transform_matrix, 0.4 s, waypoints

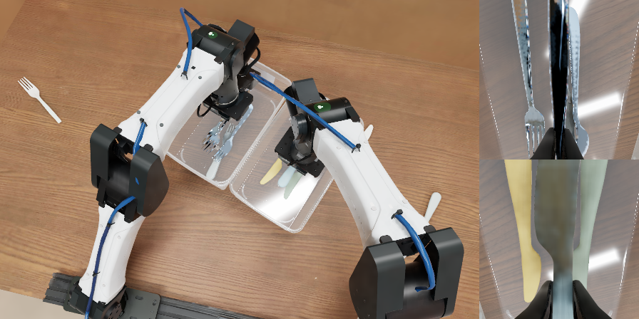R 376 -84 75, 1 1 -100, -39 -92 -1, 15. L 458 91 80, 0 -6 -100, -37 -93 6, 6. Camera 148 2 748, 29 6 -95, 20 -98 0
right matrix: 0.922 -0.387 0.011 0.376 -0.387 -0.922 0.011 -0.084 0.006 -0.015 -1.000 0.075; gripper: 0.015
left matrix: 0.928 -0.373 0.003 0.458 -0.372 -0.926 -0.063 0.091 0.027 0.058 -0.998 0.080; gripper: 0.006

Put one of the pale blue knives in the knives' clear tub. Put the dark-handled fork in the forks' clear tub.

right matrix: 0.922 -0.387 -0.005 0.371 -0.387 -0.922 0.002 -0.076 -0.005 0.000 -1.000 0.041; gripper: 0.000
left matrix: 0.934 -0.357 0.000 0.457 -0.356 -0.931 -0.078 0.079 0.028 0.073 -0.997 0.060; gripper: 0.000
